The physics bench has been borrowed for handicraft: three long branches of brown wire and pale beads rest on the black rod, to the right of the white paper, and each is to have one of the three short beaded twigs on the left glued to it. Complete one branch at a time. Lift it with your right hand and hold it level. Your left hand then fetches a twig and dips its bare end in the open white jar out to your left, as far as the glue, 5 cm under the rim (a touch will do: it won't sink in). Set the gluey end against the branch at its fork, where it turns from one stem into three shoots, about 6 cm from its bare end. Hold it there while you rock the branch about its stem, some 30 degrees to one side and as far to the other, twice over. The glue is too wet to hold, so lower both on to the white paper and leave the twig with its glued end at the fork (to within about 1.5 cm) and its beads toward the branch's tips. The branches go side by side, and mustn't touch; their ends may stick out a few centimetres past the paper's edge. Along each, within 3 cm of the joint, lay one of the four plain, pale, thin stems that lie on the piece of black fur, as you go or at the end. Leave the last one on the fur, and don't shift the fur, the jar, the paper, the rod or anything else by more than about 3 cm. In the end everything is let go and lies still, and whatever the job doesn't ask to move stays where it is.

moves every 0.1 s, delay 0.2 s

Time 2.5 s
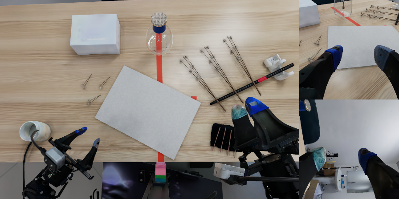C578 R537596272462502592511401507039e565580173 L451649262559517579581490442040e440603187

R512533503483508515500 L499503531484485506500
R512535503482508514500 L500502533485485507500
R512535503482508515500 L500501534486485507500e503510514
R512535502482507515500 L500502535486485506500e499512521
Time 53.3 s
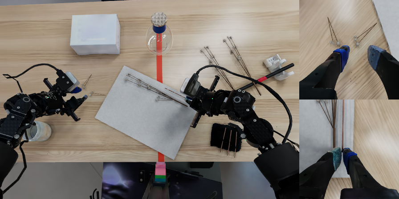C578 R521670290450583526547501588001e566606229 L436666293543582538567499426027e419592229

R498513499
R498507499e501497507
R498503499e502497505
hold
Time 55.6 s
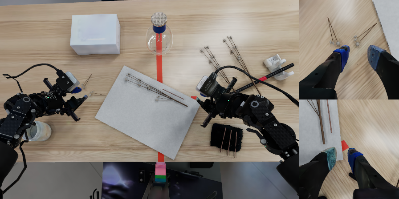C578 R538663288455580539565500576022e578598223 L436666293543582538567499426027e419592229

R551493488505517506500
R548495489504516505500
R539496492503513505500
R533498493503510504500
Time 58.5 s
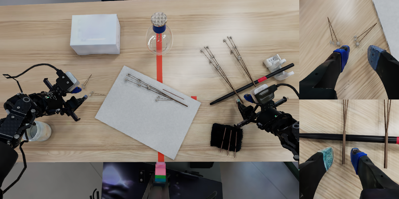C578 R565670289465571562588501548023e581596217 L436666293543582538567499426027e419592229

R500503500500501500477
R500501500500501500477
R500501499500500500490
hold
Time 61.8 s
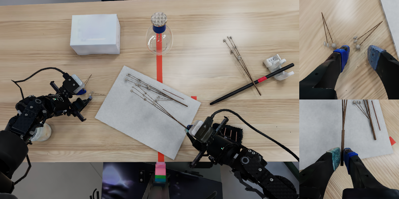C578 R520662265441566546562502578003e579596207 L438674294543582538569498427027e422595234

hold
hold
hold
hold
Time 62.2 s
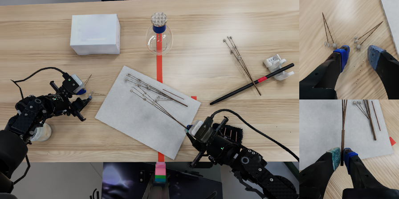C578 R520662265441566546562502578003e579596207 L437674294543582539569498427027e422594234

L500502500
L501505501
L502505500
L506505500
L505503500500501500494
L504502499500501500494
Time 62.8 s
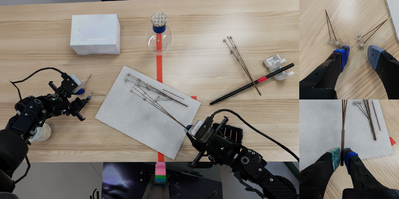C578 R520662265441566546562502578003e579596207 L436675294542581540570499428027e423595235

L504501499500501500488
L504501499500501500488
L503501499500501500490
L501501499500500500493
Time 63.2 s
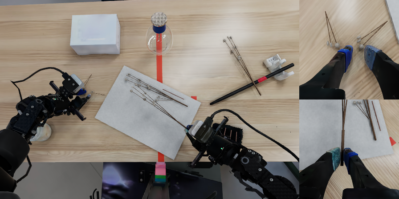C578 R520662265441566546562502578003e579596207 L437675295542581540570499428013e423595235

L502501499500500500495
L502501499499500500495
L501501499499500500495
L500501500500500500495
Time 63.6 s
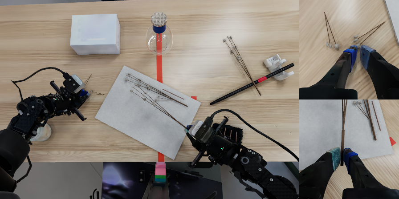C578 R520662265441566546562502578003e579596207 L437675295542581540569500428006e423595235

L501501500500500500504
hold
hold
hold
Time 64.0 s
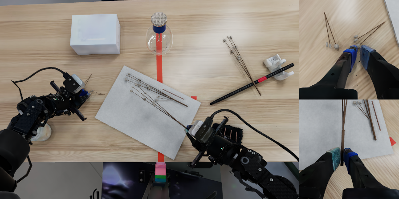C578 R520662265441566546562502578003e579596207 L437675295542581540570500428006e423595235

L501500500500500500514
L501499500500500500510
L501499500500500499505
L500498502
L500499503
L500500502
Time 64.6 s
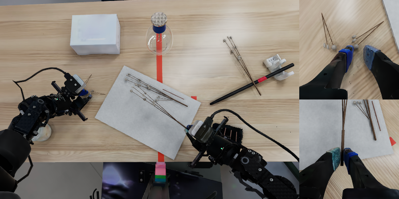C578 R520662265441566546562502578003e579596207 L438675294542581540569499428016e423595235

hold
L499499502
L499499501
hold
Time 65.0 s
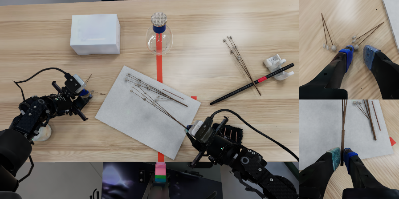C578 R520662265441566546562502578003e579596207 L438675295543581540570499428016e424596235

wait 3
L499499501
L500500501
L500500501500500500494
L500500500500500500494
L500500500500500500493
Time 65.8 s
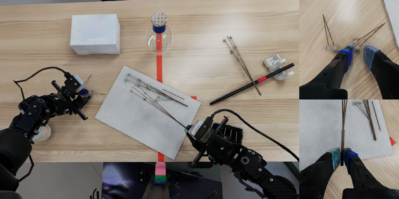C578 R520662265441566546562502578003e579596207 L438675295542581540570499428013e424596235

L500500500500500500494
L500500500500500500495
L500500500500500500495
L500500501500500500495
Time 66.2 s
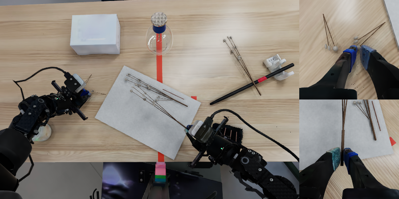C578 R520662265441566546562502578003e579596207 L438675295542581540570499428006e424595235

L500500500500500500504
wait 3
L500493500
L500486500
L489478495497498504500
L477474491495495509500
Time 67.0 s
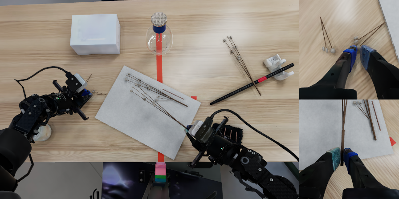C578 R520662265441566546562502578003e579596207 L440674295544581539568498427006e422594234

L468464485493493513500
L462458480491492515500
L457455478490491516500
L454456477490491518500
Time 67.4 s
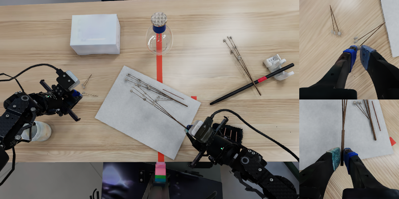C578 R520662265441566546562502578003e579596207 L431661288528591531574501432006e414583227

L454461478490491518500
L454468477490490518500
L453477476490490518500
L454484475489491517500
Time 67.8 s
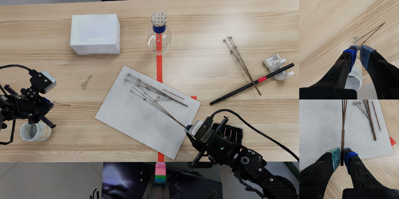C578 R520662265441566546562502578003e579596207 L413647277500599516581509442006e409572221

L458490476490492515500
L463493479492492514500
L467495482493493512500
L473497484494495510500
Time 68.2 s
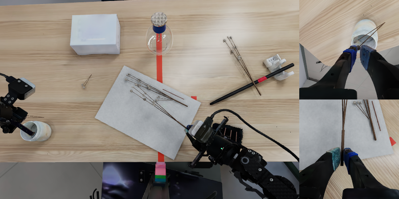C578 R520662265441566546562502578003e579596207 L398642268479598500584518449006e408568218

L482502490496496506500
L490507494498498503500
L495506497
L501503498
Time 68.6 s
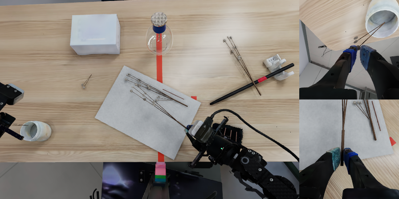C578 R520662265441566546562502578003e579596207 L390642263470595493585524452006e408567218

hold
hold
L505507496500498506500
L510514493499497511500
L517522491497500509500
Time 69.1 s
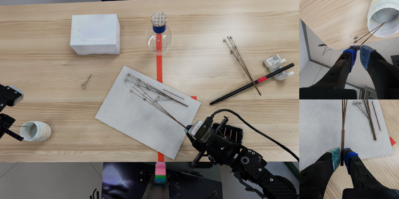C578 R520662265441566546562502578003e579596207 L389643263465593493585529455006e408569219

L516523493498501507500
L513518494498500505500
L510516496
L507514498
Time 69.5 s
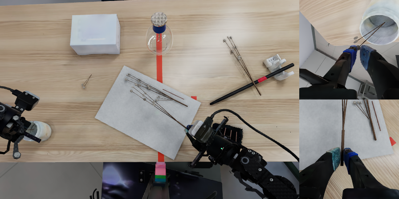C578 R520662264441566546562502578003e579596207 L394651260454588490581537455006e409573221

L504512498
L503510498
L502507499
L501507499
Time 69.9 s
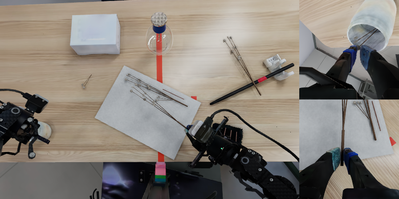C578 R520662264441566546562502578003e579596207 L396655260454588490581537455006e410577223

L500507500
L500508499
L501508499
L502506499
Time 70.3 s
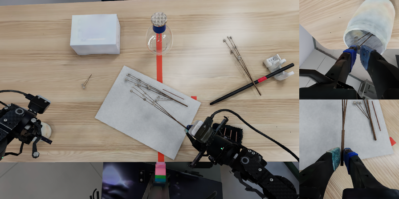C578 R520662264441566546562502578003e579596207 L396657260454588489581537455006e410578223

L504505499
L504504499
L504504500
L504504500
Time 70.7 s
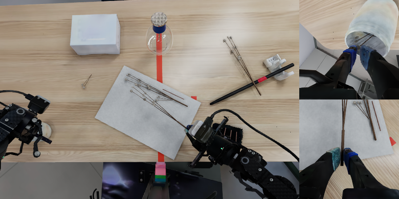C578 R520662264441566546562502578003e579596207 L395658260452587489581539455006e410578223

L504504499
L504504499
L504503500
L504503500
L504503500
L504503500
L504503500
L504503500
L500500500
L496498500
L492487500
L488476500
L483467501
L481463502
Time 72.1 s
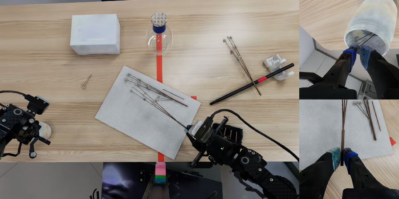C578 R520662264441566546562502578003e579596207 L394655259455589489581535453006e410576222

L493464505502500501500
L505465507502500500500
L527480518504503494500
L542493528507506490500
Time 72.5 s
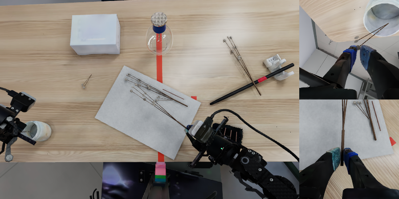C578 R520662264441566546562502578003e579596207 L393643260456589490581535453006e408571220

L555502527507508488500
L561505523507509486500
L562506512507509485500
L562506505508509484500
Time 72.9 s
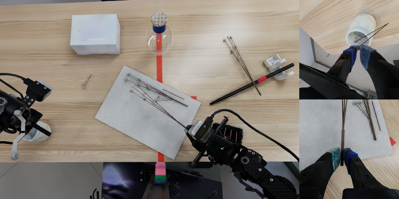C578 R520662264441566546562502578003e579596207 L413644270470595501581526448006e409573222

L561508496507510484500
L560508491507510484500
L560509488507511484500
L560510487507511485500
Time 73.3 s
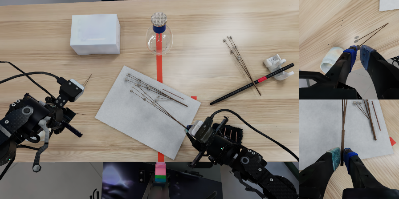C578 R520662264441566546562502578003e579596207 L438647272494598518579515440006e410577223

L560510487506510485500
L562510487506511484500
L561509489507511484500e514530498
L561509488506510484500e517533496
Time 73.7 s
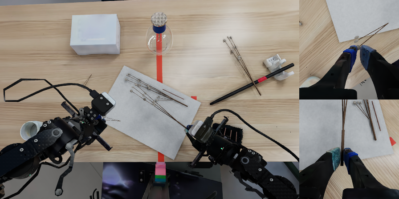C578 R520662264441566546562502578003e579596207 L463651269519594528571507430006e413584224

L556511492505508486500
L550513496504507489500
L539513504503505492500
L530512510502503495500
